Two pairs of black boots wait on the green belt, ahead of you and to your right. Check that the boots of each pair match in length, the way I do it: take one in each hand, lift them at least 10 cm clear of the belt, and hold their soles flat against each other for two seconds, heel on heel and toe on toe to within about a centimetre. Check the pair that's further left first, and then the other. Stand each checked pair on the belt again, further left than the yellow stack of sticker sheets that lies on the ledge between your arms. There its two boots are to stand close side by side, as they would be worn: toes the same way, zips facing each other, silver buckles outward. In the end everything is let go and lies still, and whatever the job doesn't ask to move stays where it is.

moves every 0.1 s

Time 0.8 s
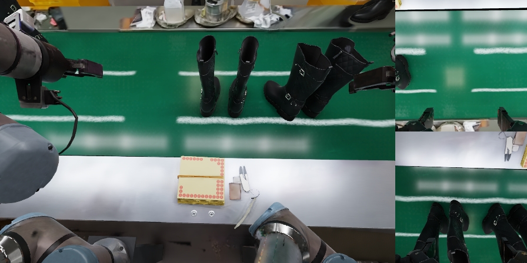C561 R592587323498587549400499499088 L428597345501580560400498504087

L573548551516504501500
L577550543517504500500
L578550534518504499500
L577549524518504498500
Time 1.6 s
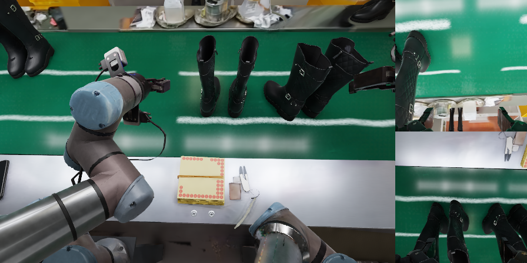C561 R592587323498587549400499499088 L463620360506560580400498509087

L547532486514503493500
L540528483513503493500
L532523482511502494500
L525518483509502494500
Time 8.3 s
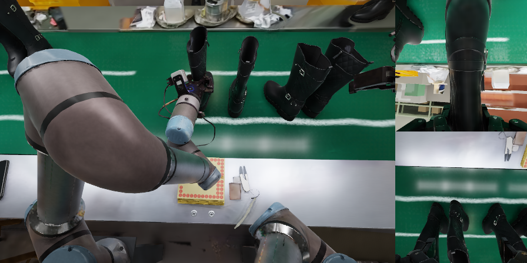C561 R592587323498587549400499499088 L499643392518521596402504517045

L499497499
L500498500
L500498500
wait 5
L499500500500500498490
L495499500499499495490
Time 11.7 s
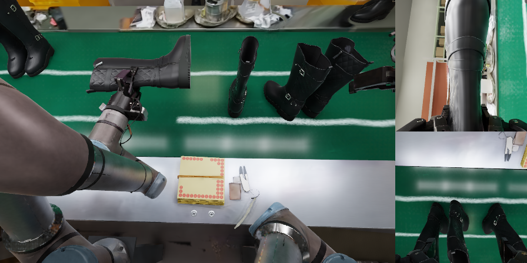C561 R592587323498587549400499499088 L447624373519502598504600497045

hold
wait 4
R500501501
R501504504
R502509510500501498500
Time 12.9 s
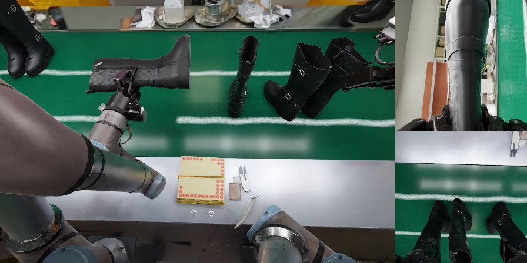C561 R592592329502587549400502500088 L447624373519502598504600497045

R492537542504503493500
R486541546505504493500
R478543548507504493500
R470545548509505493500
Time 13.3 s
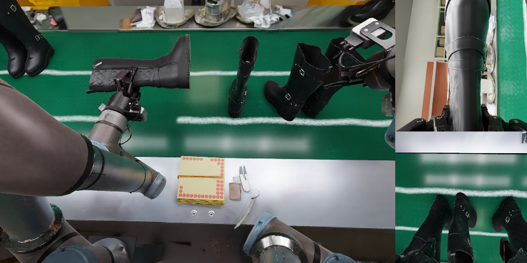C561 R590601339508585552400508503088 L447624373519502598504600497045

R461545546511505494500
R453545542513505495500
R446543536515505497500
R440541529516505498500
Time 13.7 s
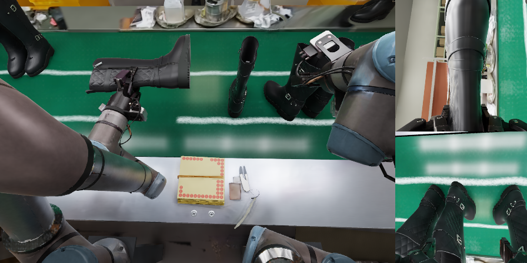C561 R579612350514579560401512508088 L447624373519502598504600497045

R437538521517505500500
R435535513518505502500
R435531505518505503500
R438527498517504504500
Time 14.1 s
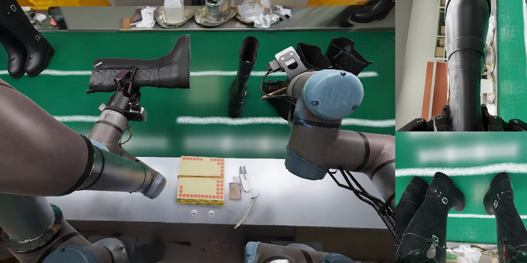C561 R564620354517569570401510514088 L447624373519502598504600497045

R443522493516503505500
R449518489514503506500
R457515488512502506500
R466512488510502505500
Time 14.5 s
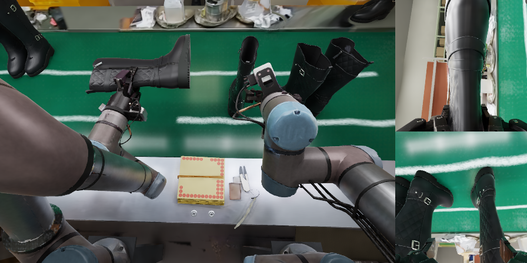C561 R553625352516562577402504517088 L447624373519502598504600497045

R475508490507501504500
R484506493505501502500
R491503495503500501500
R495502497
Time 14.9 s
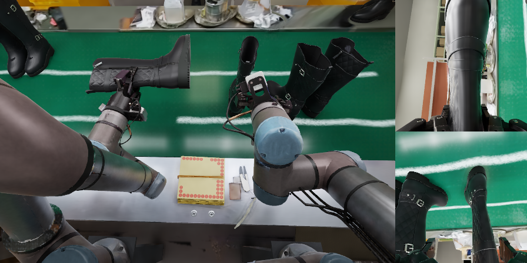C561 R547626350515557581402500518088 L447624373519502598504600497045

R498501499
hold
hold
hold
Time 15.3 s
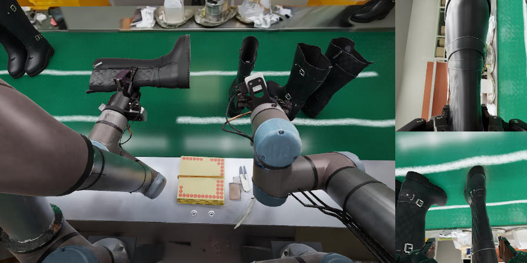C561 R546626350515557581402500518088 L447624373519502598504600497045

hold
R499503503
R497508513501501500500
R493516527502501500500
R488526542504502500500
R484537552505502500500
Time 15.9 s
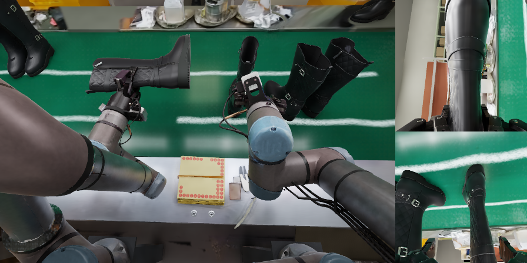C561 R545630355515556582402500519088 L447624373519502598504600497045

R481547556506503499500
R480554553506503499500
R481553546505502500500
R485545534504502500500
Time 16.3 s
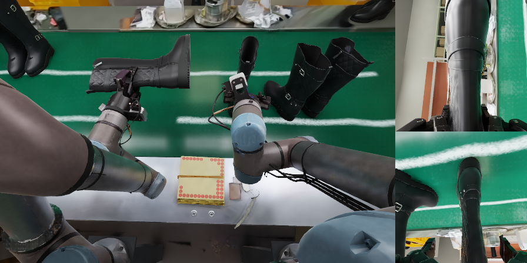C561 R541641366517552584402500520088 L447624373519502598504600497045

R490531522503501500500
R494519513
R497509507
R498504504
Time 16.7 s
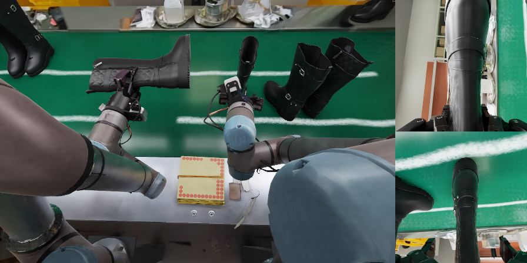C561 R538648371518550585402499521088 L447624373519502598504600497045

R499501502
hold
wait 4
R501500502502500500500
R502500505504500499500
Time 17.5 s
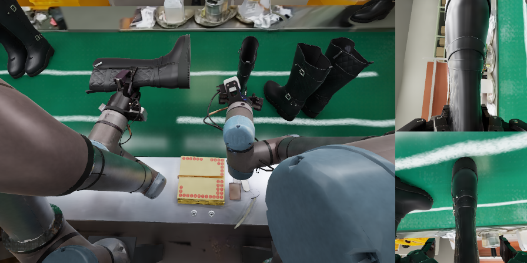C561 R538648372518550585402499521088 L447624373519502598504600497045

R503501511510500498500
R504502516515500496500
R505503519518500496500
R506503521516500496487
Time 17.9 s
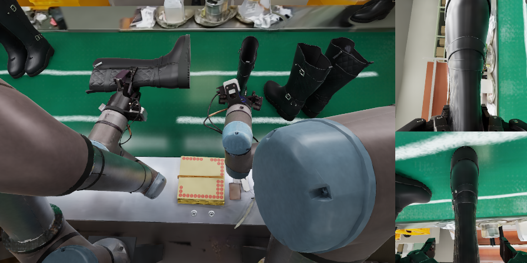C561 R538649375519540590402499521088 L447624373519502598504600497045

R506504521514500497487
R507504522511500497487
R507505523509500498490
R507505523508500498500
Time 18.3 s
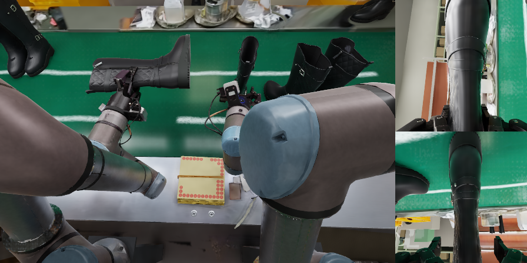C561 R540649380519531593402499521075 L447624373519502598504600497045

R506505524508500498500
R506505524508500498500
R506505523508500498500
R506505522506500498500
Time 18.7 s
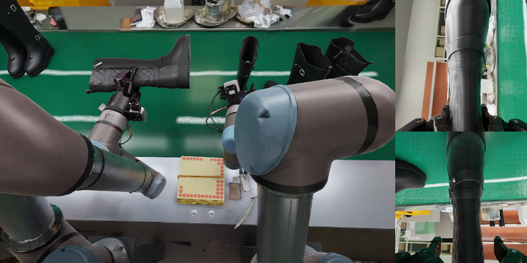C561 R541650386520523595402499521075 L447624373519502598504600497045

R506505522504500499500
R506505521
R505504518501500500460
R504504514500500500460
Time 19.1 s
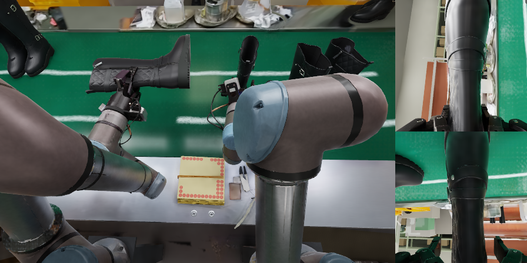C561 R542651391520521596402498521075 L447624373519502598504600497045

R503503510500500500460
R502503506
R502502504499500500460
R501502503499500500460
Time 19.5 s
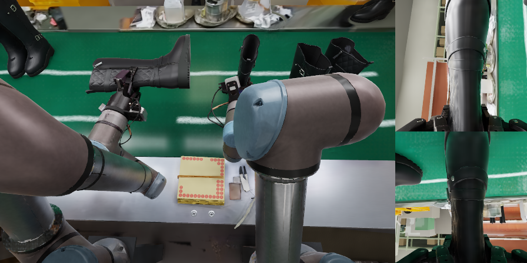C561 R542652393520520596402498521045 L447624373519502598504600497045

R502496500499500500460
R502489498500500501460
R502480494500499507460
R502472490502499513490
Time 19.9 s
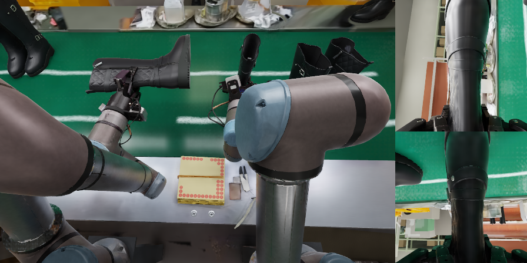C561 R543650393519521596402497520045 L447624373519502598504600497045

R501471488503497520490
R501474487504497526490
R501477487504496529490
R501480487504496532490
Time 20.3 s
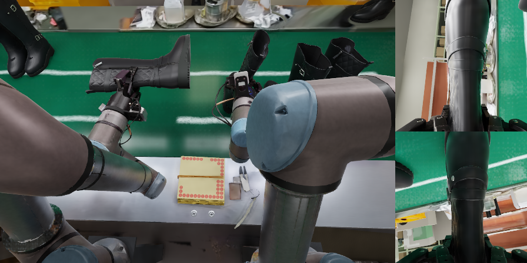C561 R543644390513522597404477518045 L447624373519502598504600497045

R501481488504495533490
R501482488505495533490
R501482488505495533490
R501481487505495533490
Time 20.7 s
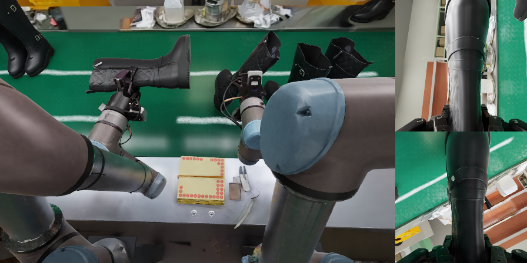C561 R543640388503522598414451513045 L447624373519502598504600497045

R501481487505495533490
R500481487505495534490
R500481487505495534490
R500482487505495534490
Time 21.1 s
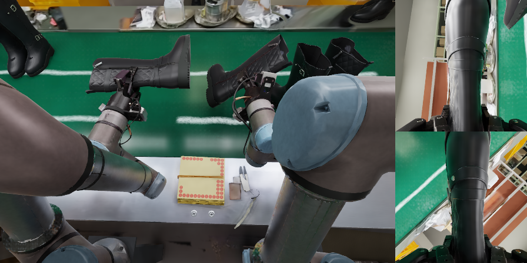C561 R543636385493518598430429508045 L447624373519502598504600497045

R501482487505495534490
R501482487505495533490
R501481487505496533490
R501482487505496533490
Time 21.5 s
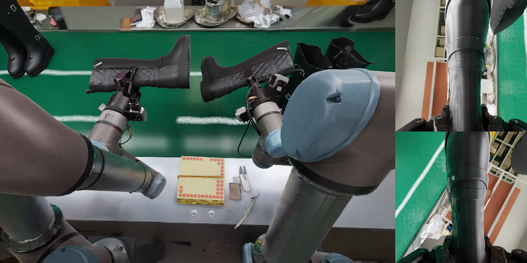C561 R543633382486512598450414503045 L447624373519502598504600497045

R501482487504495533490
R501483487504495534490
R501484487504495534490
R501484487504495534490
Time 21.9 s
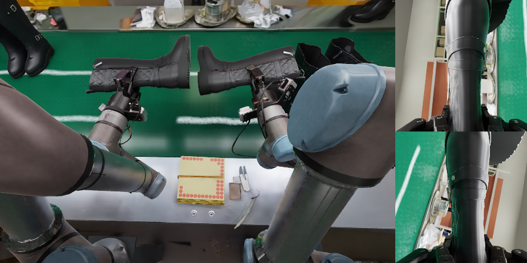C561 R543628379480504598476403499045 L447624373519502598504600497045

R501486489504496528490
R501489491503496523490
R501493494502498515490
R500496496501499509490
